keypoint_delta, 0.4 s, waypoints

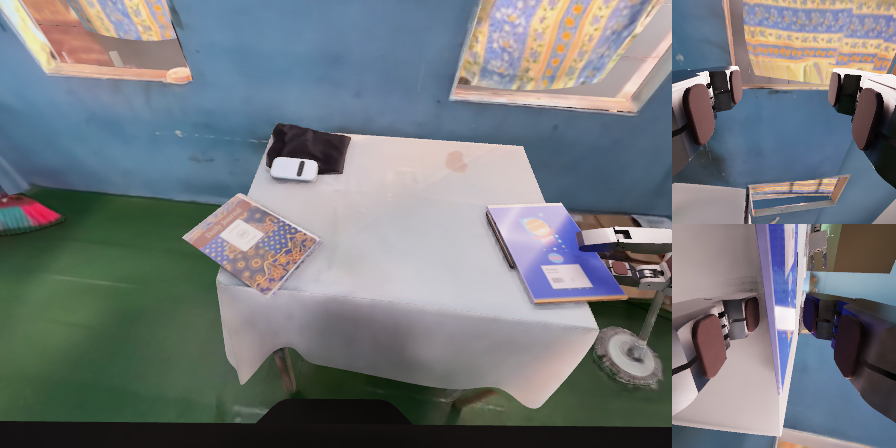R 459 498 352, -95 17 27, -16 -98 5, 58. L -830 395 598, 26 -17 95, -5 -98 -17, 102. Base. Head 0 50. Camera 503, 0 76 65, 100 0 0

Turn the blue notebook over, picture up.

R499500500490442503509555496 L500500500 B500500500
